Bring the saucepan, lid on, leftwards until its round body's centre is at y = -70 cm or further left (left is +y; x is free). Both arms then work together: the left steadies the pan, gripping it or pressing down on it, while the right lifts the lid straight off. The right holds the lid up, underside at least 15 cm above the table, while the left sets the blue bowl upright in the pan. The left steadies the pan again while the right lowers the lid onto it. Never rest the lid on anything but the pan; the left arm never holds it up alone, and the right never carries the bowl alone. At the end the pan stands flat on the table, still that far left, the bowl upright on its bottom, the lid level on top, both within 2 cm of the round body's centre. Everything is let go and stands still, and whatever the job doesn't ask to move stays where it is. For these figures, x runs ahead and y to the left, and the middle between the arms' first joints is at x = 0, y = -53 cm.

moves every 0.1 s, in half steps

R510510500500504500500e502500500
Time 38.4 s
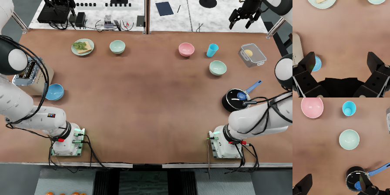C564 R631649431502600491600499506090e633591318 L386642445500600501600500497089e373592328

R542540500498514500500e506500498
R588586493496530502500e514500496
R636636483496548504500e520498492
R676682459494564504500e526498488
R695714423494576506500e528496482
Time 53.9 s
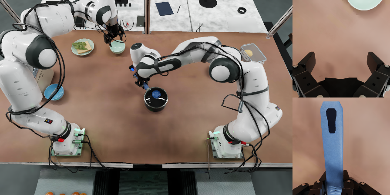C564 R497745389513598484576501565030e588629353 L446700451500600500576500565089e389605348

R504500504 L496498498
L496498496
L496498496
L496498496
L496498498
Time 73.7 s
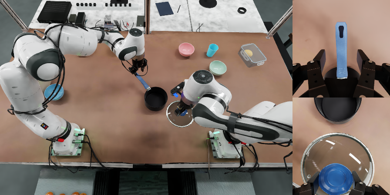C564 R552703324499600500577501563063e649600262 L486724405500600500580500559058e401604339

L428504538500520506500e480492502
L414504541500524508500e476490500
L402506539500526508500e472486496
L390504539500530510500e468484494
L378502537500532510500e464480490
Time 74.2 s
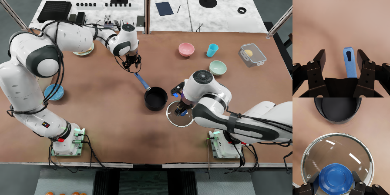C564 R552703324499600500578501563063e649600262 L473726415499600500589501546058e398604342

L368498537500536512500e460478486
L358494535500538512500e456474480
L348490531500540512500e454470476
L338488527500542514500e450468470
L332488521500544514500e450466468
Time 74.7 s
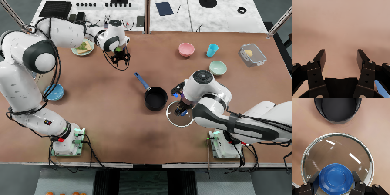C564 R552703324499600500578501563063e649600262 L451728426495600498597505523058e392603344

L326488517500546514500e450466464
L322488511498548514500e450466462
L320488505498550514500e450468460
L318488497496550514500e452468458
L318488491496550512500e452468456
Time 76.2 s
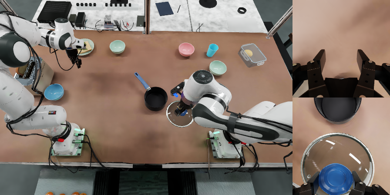C564 R552703324499600500578501563063e649600262 L364731425486598487576502435058e369595336

L369488421488546502500e482476440
L377488417490546502500e486478440
L385488415490544500500e490478440
L393490413490542500500e492478440
L403490413490540500500e494480442
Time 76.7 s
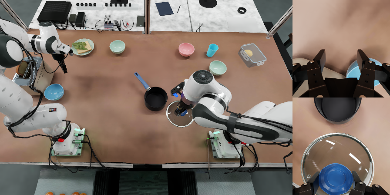C564 R552703324499600500578501563063e649600262 L343732414486598482556493418058e365594331

L411490415490538500500e496482444
L419490417492536500500e500482444
L427488420492534500500e502482446
L435488422494532500500e504484446
L443488426494528502500e506484448
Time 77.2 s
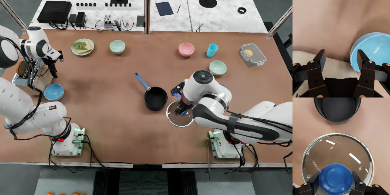C564 R552703324499600500578501563063e649600262 L330732404488597479539485409058e362593328

L450488432496524502500e508484450
L458488436496522502500e510486454
L466486444498518502500e510486456
L472486450498516504500e512488458
L478486456500512506500e512488460
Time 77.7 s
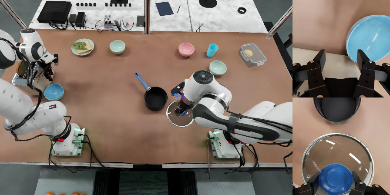C564 R552703324499600500578501563063e649600261 L325733399488597477529481406058e362592326

L484486462500508506500e512488464
L488486466500506506500
L488486470502506506500
L488486470502506506500
L490486470502504506500
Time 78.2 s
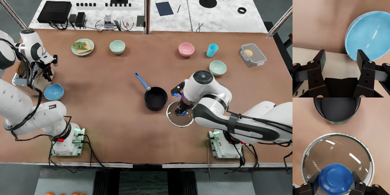C564 R552703324499600500578500563063e649600261 L324733397487597477527481405058e362592325

L492486472502504506500
L496488480
L500490490
L500496498
hold
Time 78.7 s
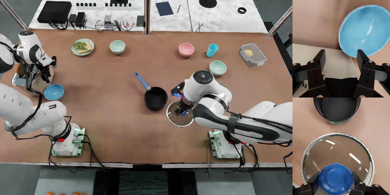C564 R552703324499600500578500563063e649600261 L323730394485597479526483405058e364590320

L500504506
L500506506
L500506506
L500506506
L500506506
L500506506
L500506506
L500506506
L500506506
L500504506
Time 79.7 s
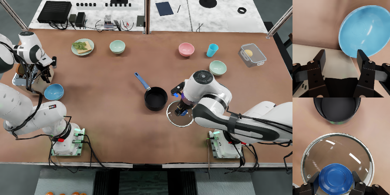C564 R552703324499600500578500563063e649600261 L323731394485597479525483405058e364590320

L498500506
L498498506
L500498504
hold
hold
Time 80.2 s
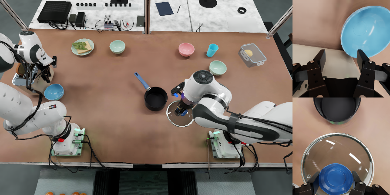C564 R552703324499600500578500563063e649600261 L323731395485597479526483405058e363591321

L500498496
L500498496
L500498496
L502522494
L506544492
L506544494
L508554494
L508554492
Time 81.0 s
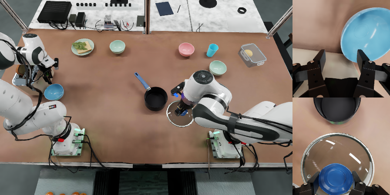C564 R552703324499600500578500563063e649600261 L323737394484596477526482405058e361592325

L508550492
L508544490
L506536490
L506530490
L506526492
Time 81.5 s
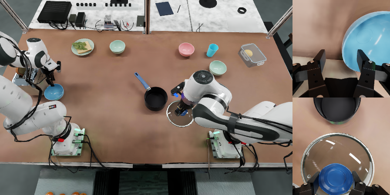C564 R552703324499600500578500563063e649600261 L324744394484596477526481405058e359594330

L506524490
L506524490
L506524490
L506518492
L506512492
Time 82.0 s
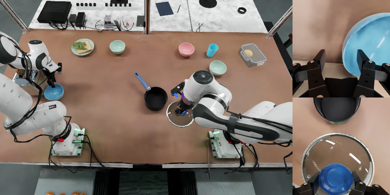C564 R552703324499600500578500563063e649600261 L324747393484596477526481405058e358595332

L506508494
L506504494
L506504494
L506504494
L506502494
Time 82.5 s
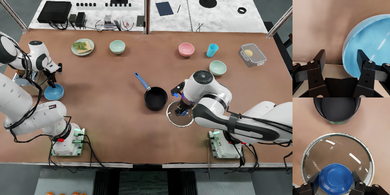C564 R552703324499600500578500563063e649600261 L324748393485596478526482405058e358595333

L504500494
L502498496
L500494498
L500494498
L498494498
L498494498
L500494498
L500494498
L500494498
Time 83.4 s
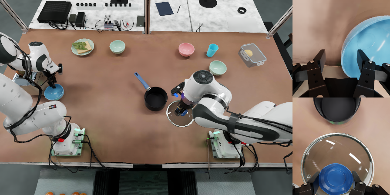C564 R552703324499600500578500563063e649600261 L324748393485596478526483405058e358595332

L500494498
hold
hold
hold
hold
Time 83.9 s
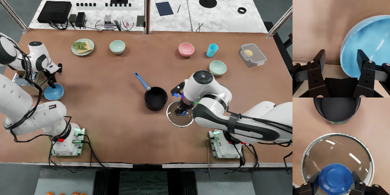C564 R552703324499600500578500563063e649600261 L324748392485597479526483405058e358594331

hold
L500502500498500500460
L500502500498500500460
L500502500498500500460
L500502500498500500460
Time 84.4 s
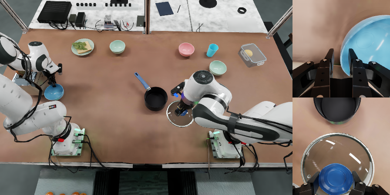C564 R552703324499600500578500563063e649600261 L324748392485597479526483405028e358594331

L500502500498500500472
L500502500498500500482
L500502502498500500493
L500502502500500500494
L500502504500500500494
L500502504500500500494
L500502504
L500502504
L500502504
L500502504
L500482504
L500462504
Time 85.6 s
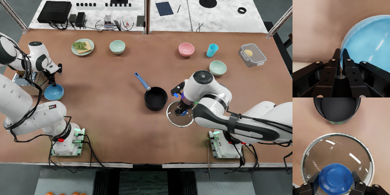C564 R552703324499600500578500563063e649600261 L324747392484596478526483405006e359594331

L500428504
L502394502
L506366498
L512350496504500494494
L516352494504500492494
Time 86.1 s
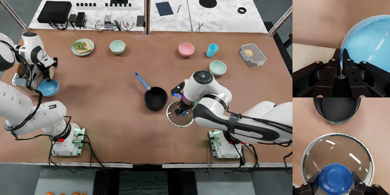C564 R552703324499600500578500563063e649600261 L322730393482595476527482406006e363591321

L518360492504502492494
L522390494504502492494
L524416498504502492494
L526452500502502490494
L524476500502502488494
